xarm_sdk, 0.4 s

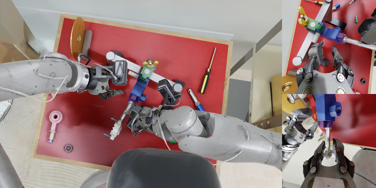R 298 77 146, 16 64 -75, -53 -58 -61, 24. L 385 116 115, 9 -71 -70, -99 -11 -1, 26. Camera 179 26 1255, 16 2 -99, 13 -99 0
right.set_servo_cartesian([297.6, 77.0, 145.8, -140.9, 14.2, -31.2])
right.set_gripper_position(168)
left.set_servo_cartesian([385.4, 115.6, 114.8, -178.9, -45.6, -84.2])
left.set_gripper_position(185)

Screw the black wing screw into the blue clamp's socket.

right.set_servo_cartesian([319.3, 30.8, 152.7, -142.5, 2.8, -31.7])
right.set_gripper_position(176)
left.set_servo_cartesian([383.3, 105.1, 109.9, -178.6, -45.5, -84.2])
left.set_gripper_position(168)
